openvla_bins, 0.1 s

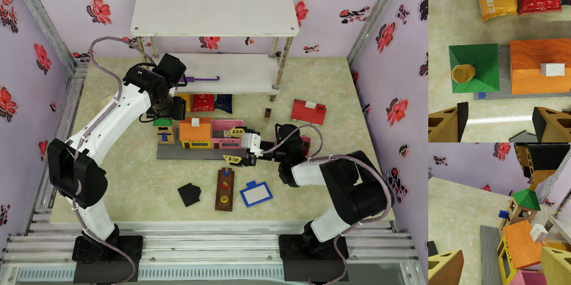R 43 9 901, -97 -13 18, 16 -98 14, 60. L -136 -86 902, 2 17 99, 100 5 -3, 54. Camera 952, 0 -49 -87

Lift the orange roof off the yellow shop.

128 128 128 128 128 128 164 135 127 133 128 129 127 149
